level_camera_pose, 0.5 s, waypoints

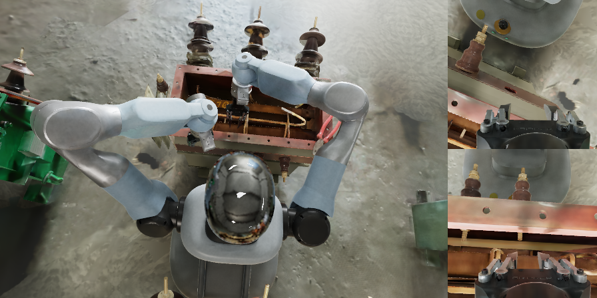R 60 1062 434, -9 94 -33, -100 -7 6, 32. L -77 1005 337, -8 100 4, -95 -6 -32, 53. Camera 1701, 1 95 30, 100 -2 0
R515766358491594467400493506032 L481751334492600504405494468053

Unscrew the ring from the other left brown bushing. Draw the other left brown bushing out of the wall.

R518766357491590458401495510032 L490756330494600507402495480054
